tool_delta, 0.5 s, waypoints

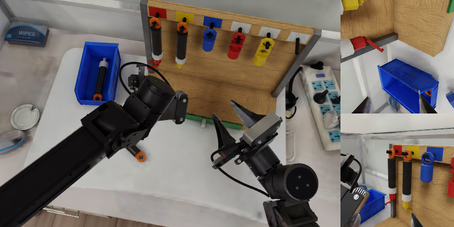R 113 557 255, -57 -17 80, 81 3 58, 48. L -68 632 338, -2 69 73, -8 72 -68, 50. Camera 817, 0 91 41, 100 0 0

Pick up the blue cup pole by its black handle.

R500500500500500500501 L494536503488486429501
